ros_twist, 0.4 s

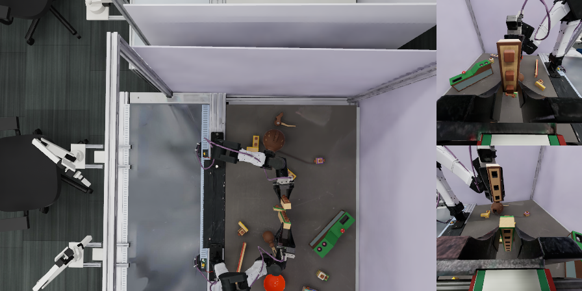R 344 -59 233, 16 97 16, 99 -16 -3, 31. L 327 71 260, 11 -99 10, -99 -11 1, 31. Camera 56 289 2009, -3 2 -100, 100 1 -3

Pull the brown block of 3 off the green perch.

right_twist: {linear: {x: 0.052, y: -0.104, z: 0.013}, angular: {x: 0.00, y: 0.00, z: -0.28}}
right_gripper: {position: 0.000}
left_twist: {linear: {x: 0.049, y: 0.005, z: -0.009}, angular: {x: -0.02, y: 0.32, z: 0.17}}
left_gripper: {position: 0.000}
